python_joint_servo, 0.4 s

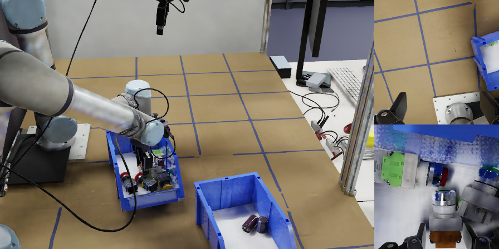R joints 132 -67 105 -129 -90 22, 336 118 52, 0 2 -100, 36 -93 -1, 49. L joints -70 -84 -79 -113 94 30, 423 408 435, -11 4 -99, -15 -99 -2, 88. Camera 374 -1120 990, 8 85 -53, 100 -9 0
right.servo_j([2.311, -1.163, 1.837, -2.258, -1.575, 0.382])
right.gripper.move(0.049)
left.servo_j([-1.214, -1.466, -1.375, -1.964, 1.643, 0.515])
left.gripper.move(0.088)

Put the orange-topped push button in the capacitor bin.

right.servo_j([2.311, -1.159, 1.840, -2.265, -1.575, 0.378])
right.gripper.move(0.000)
